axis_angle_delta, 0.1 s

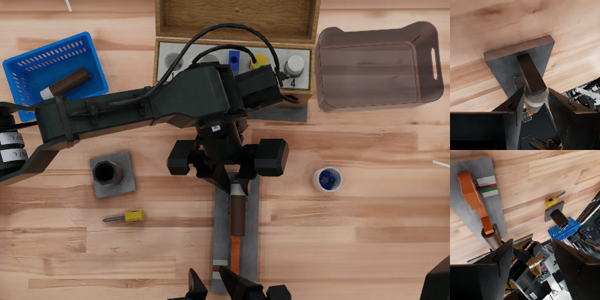R -104 28 127, 60 37 -71, -2 89 45, 44. L 22 -18 54, -66 -25 -71, -4 -93 37, 26. Camera 2 1 858, 11 0 -99, 0 -100 0

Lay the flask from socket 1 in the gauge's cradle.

right position: 0.0 0.0 0.0; rotation: -0.44 0.17 0.88 0.1; gripper: 4.4
left position: 0.3 0.0 -0.2; rotation: 0.49 0.01 -0.87 0.2; gripper: 0.0
